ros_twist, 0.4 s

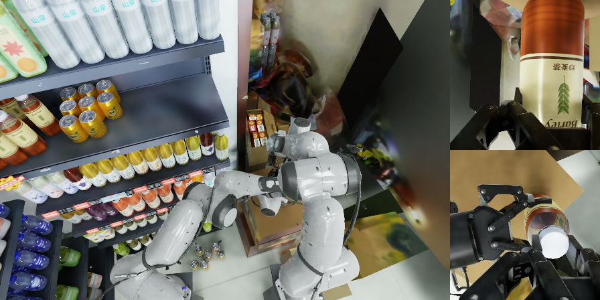R 565 -351 -436, -1 1 -100, 81 -58 -1, 35. L 569 -349 -521, 82 -45 -34, 48 88 0, 62. Camera -86 8 740, 55 -2 -84, -8 -100 -3

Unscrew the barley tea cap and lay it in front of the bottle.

right_twist: {linear: {x: 0.001, y: -0.002, z: 0.003}, angular: {x: 0.02, y: 0.00, z: 1.93}}
right_gripper: {position: 0.000}
left_twist: {linear: {x: 0.001, y: 0.001, z: -0.001}, angular: {x: 0.00, y: 0.00, z: 0.00}}
left_gripper: {position: 0.023}
